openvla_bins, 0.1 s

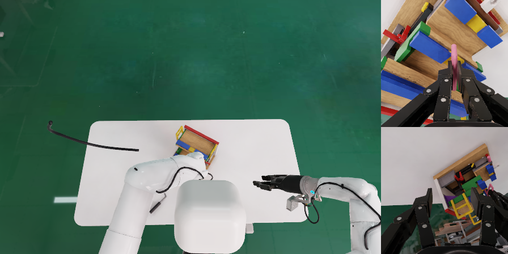R 306 238 1165, -50 10 86, -81 29 -51, 53. L -15 180 1307, -8 12 99, -98 17 -10, 7. Camera 1393, 1 -47 -88

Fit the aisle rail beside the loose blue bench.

128 128 128 128 128 128 132 127 128 128 128 131 134 0
